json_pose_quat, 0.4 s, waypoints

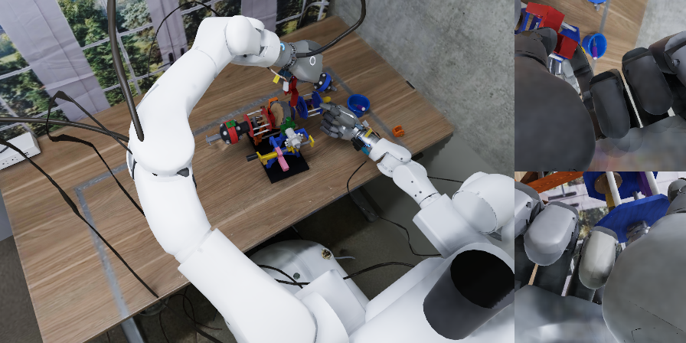R 507 -266 194, 50 78 37, -75 17 64, 67, tips -67 -116 238, -68 -200 238, -24 -130 145, -1 -129 144, 15 -131 138. L 518 -168 354, 58 -12 -80, -20 -98 0, 12, tips -51 158 218, -52 178 219, -26 152 124, -7 162 127, 13 158 114. Camera -15 290 1093, 42 -27 -87, -54 -84 0
{"right": {"position": [0.507, -0.266, 0.194], "rotation": [0.525, -0.067, 0.555, 0.642], "gripper": 0.067, "thumb": [-0.067, -0.116, 0.238], "index": [-0.068, -0.200, 0.238], "middle": [-0.024, -0.130, 0.145], "ring": [-0.001, -0.129, 0.144], "little": [0.015, -0.131, 0.138]}, "left": {"position": [0.518, -0.168, 0.354], "rotation": [0.033, 0.945, -0.095, 0.311], "gripper": 0.012, "thumb": [-0.051, 0.158, 0.218], "index": [-0.052, 0.178, 0.219], "middle": [-0.026, 0.152, 0.124], "ring": [-0.007, 0.162, 0.127], "little": [0.013, 0.158, 0.114]}}

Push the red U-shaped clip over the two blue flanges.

{"right": {"gripper": 0.025, "index": [-0.067, -0.199, 0.238], "little": [0.015, -0.132, 0.138]}, "left": {"position": [0.518, -0.181, 0.343], "rotation": [0.037, 0.946, -0.103, 0.305], "gripper": 0.000, "index": [-0.052, 0.178, 0.218]}}
